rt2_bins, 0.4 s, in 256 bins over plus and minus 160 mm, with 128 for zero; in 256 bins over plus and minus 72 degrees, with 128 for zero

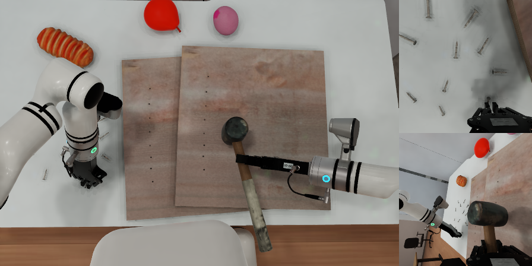R 259 -130 117, 22 86 -46, 11 -50 -86, 24. L 224 218 18, -39 17 -90, -41 -91 0, 10. Camera 144 -11 881, 22 -3 -98, -2 -100 3

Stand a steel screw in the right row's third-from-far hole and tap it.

0 128 128 128 128 128 128 255 128 129 127 128 128 128 215
